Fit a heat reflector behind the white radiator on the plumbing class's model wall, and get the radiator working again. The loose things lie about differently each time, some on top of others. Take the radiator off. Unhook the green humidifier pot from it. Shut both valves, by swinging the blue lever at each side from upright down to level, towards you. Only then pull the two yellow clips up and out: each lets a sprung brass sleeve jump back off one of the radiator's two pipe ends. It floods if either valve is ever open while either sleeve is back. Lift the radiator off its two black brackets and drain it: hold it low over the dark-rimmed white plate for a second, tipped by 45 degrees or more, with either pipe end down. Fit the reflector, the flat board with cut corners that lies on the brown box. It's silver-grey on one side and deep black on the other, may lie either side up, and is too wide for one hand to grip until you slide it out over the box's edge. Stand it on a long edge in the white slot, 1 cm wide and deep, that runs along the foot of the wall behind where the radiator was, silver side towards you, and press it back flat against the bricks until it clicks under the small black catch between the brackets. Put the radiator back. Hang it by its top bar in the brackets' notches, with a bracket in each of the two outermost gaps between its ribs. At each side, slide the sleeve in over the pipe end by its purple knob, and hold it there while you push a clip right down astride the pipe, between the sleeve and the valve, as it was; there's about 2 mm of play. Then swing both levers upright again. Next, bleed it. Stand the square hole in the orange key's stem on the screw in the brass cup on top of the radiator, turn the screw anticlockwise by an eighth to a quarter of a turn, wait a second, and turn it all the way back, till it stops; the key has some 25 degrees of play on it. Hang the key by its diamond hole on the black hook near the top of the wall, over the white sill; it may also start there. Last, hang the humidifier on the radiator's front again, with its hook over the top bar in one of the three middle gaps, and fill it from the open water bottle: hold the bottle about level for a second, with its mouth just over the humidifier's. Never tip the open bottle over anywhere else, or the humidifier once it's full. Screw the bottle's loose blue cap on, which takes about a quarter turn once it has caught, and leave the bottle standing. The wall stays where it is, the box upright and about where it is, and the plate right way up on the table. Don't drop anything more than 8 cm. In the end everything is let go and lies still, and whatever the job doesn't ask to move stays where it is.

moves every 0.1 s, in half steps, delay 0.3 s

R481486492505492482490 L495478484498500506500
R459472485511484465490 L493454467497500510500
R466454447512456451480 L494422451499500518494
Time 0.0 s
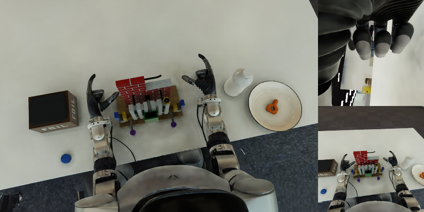C574 R529661328416494554447495416084e546646249 L459661314565496576424499565086e465647232

R487446417508434448484 L494402443500500522494
R516442397498422444482 L508388430503500534494
R529440392492420443488 L516380423509500541500
R526464406489428437495 L552394422517512560492
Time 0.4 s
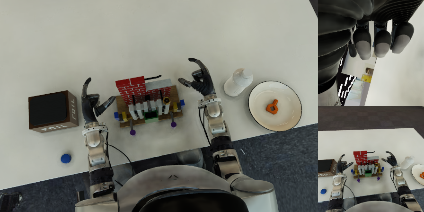C574 R526656320407515533468510406059e553646244 L457651306565503576424495565082e464646221

R512486423489434433500 L582412426524522574493
R484522443491440439500 L605450440525540586491
R466546453492446443500 L614474453525552590494
R472544452497468466500 L607502464517560594494
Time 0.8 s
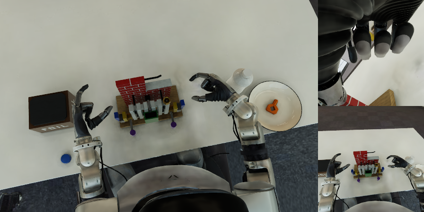C574 R530649304413548491515508401047e567642240 L462636293565517574431472567073e462643209

R490534447497488484500 L597516468511560593500
R506516444 L580524472509556595500
R514508445 L568528475511552595500
R518516449 L554532480516548598500
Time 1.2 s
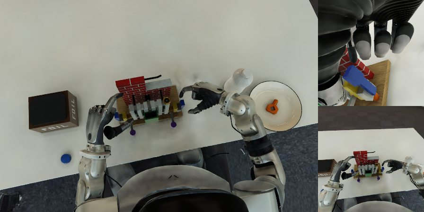C574 R524655295436568465544496410047e571638243 L481632286570547554482438576063e454639206

R517526457 L544536481520544598500
R516530471 L529542486526540596500e481498565
R516532481 L521544490532538597500e489500563
R514522495 L508550497539534593500
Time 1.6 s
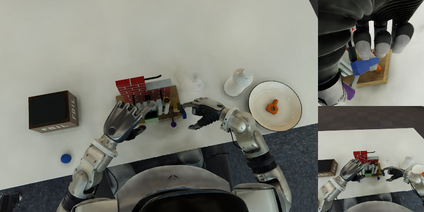C574 R525659284436568464544495411047e573639233 L493636282548579539546440565062e445637216

R514516499 L502552500545534590500
R514508503498504496500 L494550504542528576500
R514506503498506498500 L489544509541524563500
R514506503498506498500 L487534509534518547500
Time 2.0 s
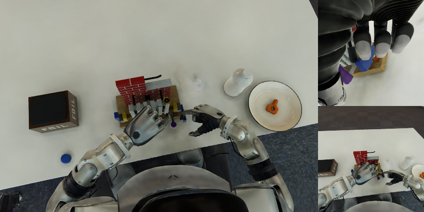C574 R525663280436569465546497411047e573639229 L497642280510586550587469537062e442636227

R514506503498506498500 L489526511527514536500
R512504503 L491514511517506519500
R512504505 L493506509507500509500
R508502505 L493500508
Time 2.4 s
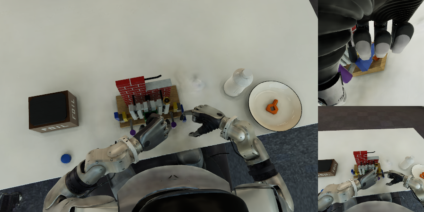C574 R525663280436569465545497411047e573639228 L496649281490572568598496518062e441635230

R504502502 L494500506
L494500506
L496498506
L496498506
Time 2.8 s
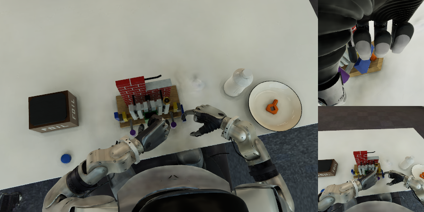C574 R526664280436569466544497410047e573638228 L496650281488569572599501515062e441635230

L496498504
hold
hold
hold
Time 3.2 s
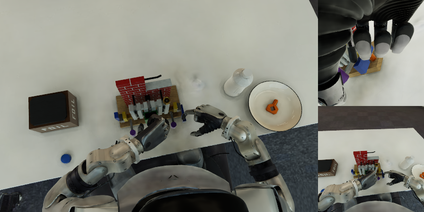C574 R527664280436569466544497410047e573638228 L496650282487568572599502516062e441635230

hold
R515482507 L497514514
R531466514 L494526528
R510452523 L493530534500500500492
R472442526504496506500 L496526530502502500492
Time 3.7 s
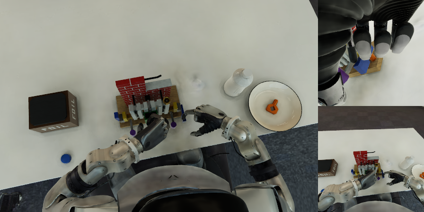C574 R527663281436570466544497410047e574638228 L495650282487568572599502517062e441635230

R464476503506496506500 L501514516502502500474
R472516476504494506500 L502506506500502500477e491490511
R482522474504494504500 L504498502500502500491e487486513
R485516485506494504500 L504498500500502498491
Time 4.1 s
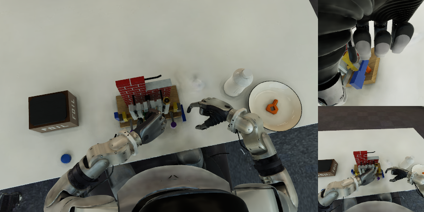C574 R530658285438571467541493409047e575637231 L494655287486568572599502517048e441635231

R487518487506494504500 L504498500500500496491
R489512487506494504500
R489504491504494504500
R489502489 L502486500
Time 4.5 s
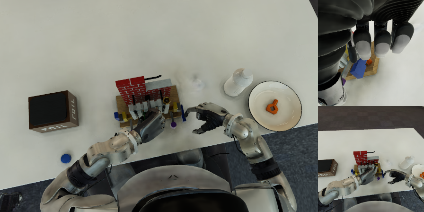C574 R528663282437570467541494409047e574638229 L494656288486568572599502517042e440634233

R489502489 L502474498
R489502491 L502468498e488484519
R489502491 L500470498e488482519
R489502491 L500482498
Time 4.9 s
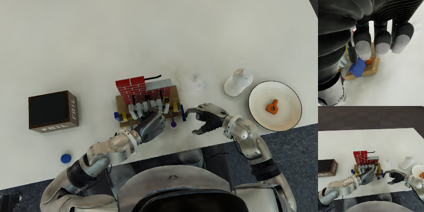C574 R528663282437571468542497409047e574638229 L494655288487568572599502517042e440634233

R489500491 L502486494
R489500491 L503488492
R489500491 L503484490
R489500491 L503484490
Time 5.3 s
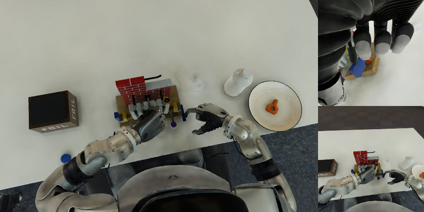C574 R528663282437570468542497409047e574638228 L494651287487568572599502516042e438632235

R489500491 L503486490
R489500491 L502492494
R489500491 L500496498
R491500491
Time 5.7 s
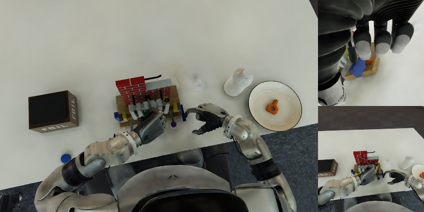C574 R528663282437570468542497409047e574638228 L494649286487568572599501517042e438631235

R493500491
R492500493
R494500494
R496500496
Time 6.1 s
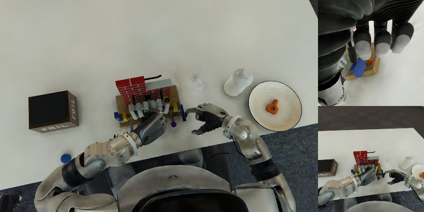C574 R528663282436570468542497409047e574638228 L495648285487568572599501517042e438631235

R496500496
R496500496
hold
hold
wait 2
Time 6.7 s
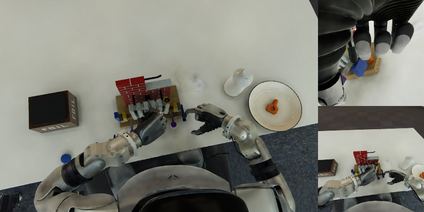C574 R527664281436570468543497410046e574638229 L494648285487568573599501516042e437630235

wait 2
R515482507 L483486481487516493490
R531464514 L467474461475534486490
R512452525 L433460463467532481490
R487442541506506502500 L412450475468520475490
R478476520506504502500 L385454513475492484490
R487516491504504502500 L376456542485474491490
R499534486506504500500 L374478568496458502490
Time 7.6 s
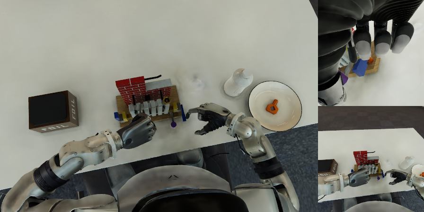C574 R529660282438570463545493411046e575637230 L485645279501578562600499501042e429616231

R502530494508502501500 L373500580501450510490
R504514504508502501500 L391540590509446517490
R503504508506502500500 L405576591510444523490
R505502508 L433604585516448523490
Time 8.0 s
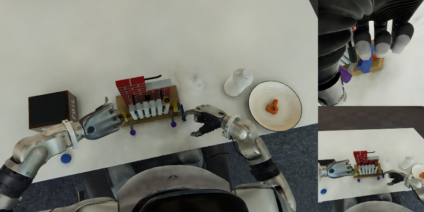C574 R527663280437569463544493411046e574638229 L464640285494584554599497516042e426601226

R505502508 L452612576520452524490
R505500508 L469596566524460520490
R505500508 L475578558525466518490
R505500508 L479558538519478514490
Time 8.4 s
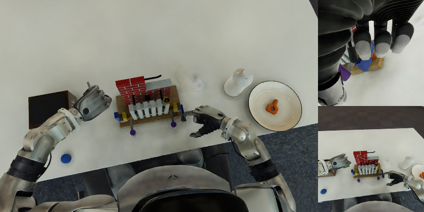C574 R526664279437569465545496411046e574638228 L452653301471578555589501545042e428614230

R505500508 L480548523511488511490
R506500506 L483526509506496506490
R504500506 L490510505
R504500506 L494502502502500504514
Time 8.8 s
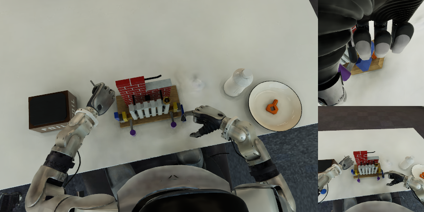C574 R526664279437569465545496411046e574638228 L450668309456569557580501561042e435628234

R504500506 L494502502500500504506
R504500504 L494502502
R504500504 L494502502
R504500502 L496500500
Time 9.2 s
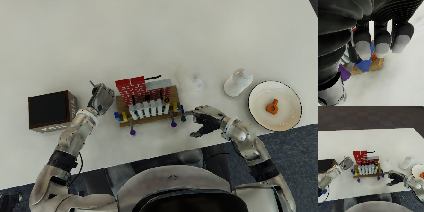C574 R526664280437569465545496411046e574638228 L449669310455568558579500561043e436629234

hold
L500500500500500500516
L500500500500500500516
L498500500500500500508
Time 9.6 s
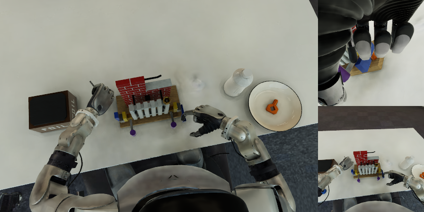C574 R526664280437570465545496411046e574638228 L449669310454568558579501561044e436629235

hold
hold
hold
hold
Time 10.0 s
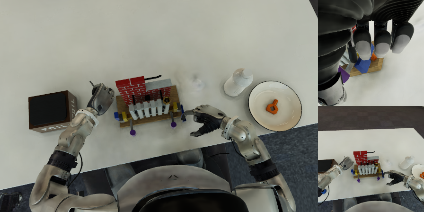C574 R526663280437570466545497411046e574638228 L449669310454568558579502561055e436629235

hold
R496500496
R496500496
R496500496
R498500496
R498500498
R498500498
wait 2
R502482506500504500500 L511480487498498496500
R507462515502508500500 L520458472495494492500
R498454546504524500495 L533460466477480460496
R484448573508538505495 L536472471463466433500
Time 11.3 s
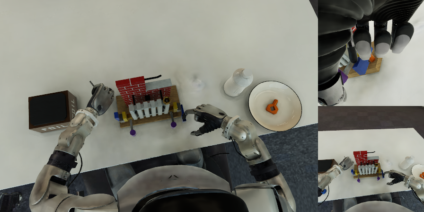C574 R527663281437570467543496410046e574638229 L448669310454568558579502561055e436629234

R470462576508540505500 L537480465455454414500
R463478561506534502500 L538478455453450408500
R462490543504522502500 L534470449453452406492
R465492533504516502500 L530462446455454404492
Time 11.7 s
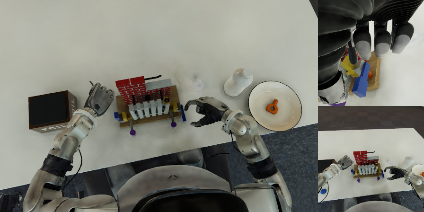C574 R526657290432570478525494403042e571640232 L452664303469588535565493576055e434628230

R476492520504508500500 L526460446458458402500
R485492511 L526460448458462400500
R492490505506500500500 L525466460464466401500
R490486505508498503500 L526474470468470403500
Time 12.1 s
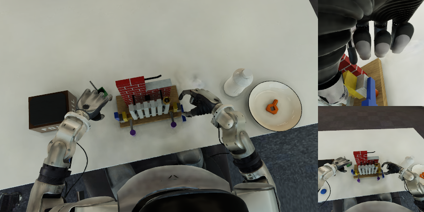C574 R521658295430570485514493401042e566643236 L458660293517598505533489594048e436630225

R490484505508498505500 L533494468479480432500
R490484505508498505500 L537512463487490461500
R492486505508498503500 L534514449495498484500
R496490506 L529508440501500492500
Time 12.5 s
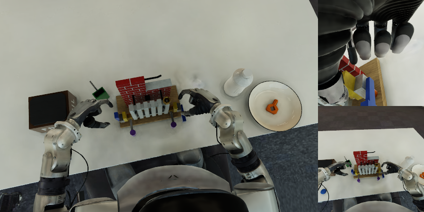C574 R521658295430570485513492401042e566643237 L462656287562579496511496599048e438632219

R498494504 L525518434
L523530440
L518538455
L515540467
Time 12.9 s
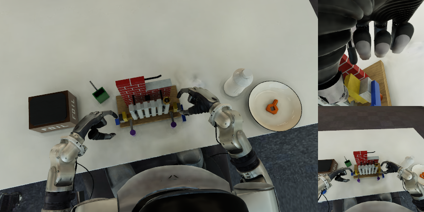C574 R520657296430570487514495401042e565643237 L466659278571571497506499600048e442633211

L512532477496504498500
L509520483494502498500
L509512487494502498500
L509510489494502498500
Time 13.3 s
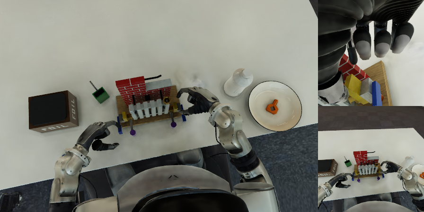C574 R520656296430570487514495401042e565643237 L468664272571571499507496600048e444632205

L509510489494502498500
L509510487494502498500
L507506491
L507504492
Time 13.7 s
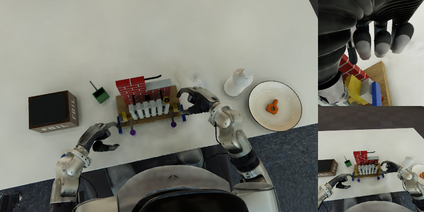C574 R520656296430570487514495401042e565643237 L468665272571571498507496600048e445632205

L504504494
L504504494
L502504496
L502502496
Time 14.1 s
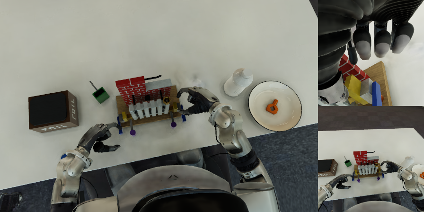C574 R520656296430570487514495401042e565643237 L468665271571570498507496600048e445632205

L502502496
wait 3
L492482505498496502500
L485462511498492502500
L483454543500474500494
L480450579508456499494
L491458590510456499500
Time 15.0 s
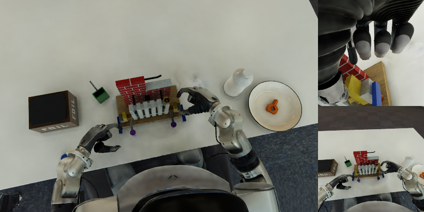C574 R520656296430570487514495401042e565643237 L469665270570571495507500600048e445633205

L500470580510462501500
L507484561508472503500
L510492547506478502500
L504492530506488502500
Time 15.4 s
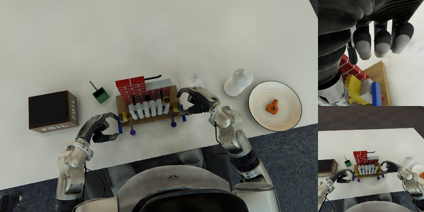C574 R520656296430570487514495401042e565643237 L468659280571570508488501599042e446636208

L498488520508494503500
L495486516510496503500
L495484516510496503500
L495484516510496503500
